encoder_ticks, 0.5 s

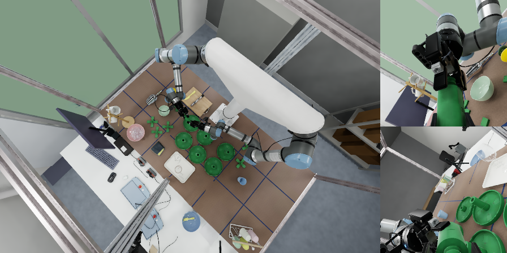R joints 37 -95 102 24 106 84, 356 -276 304, 26 94 -22, 39 -31 -87, 61. L joints -15 -144 -73 -176 -83 45, 367 -235 294, 33 -93 -18, -57 -4 -82, 41. Camera 554 -51 1503, -13 -12 -98, -67 74 0
2467,970,3209,2319,3255,3001,61,1872,411,1219,42,1107,2562,41

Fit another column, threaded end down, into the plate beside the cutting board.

2533,944,3192,2296,3406,2994,22,1861,444,1154,172,1060,2793,1
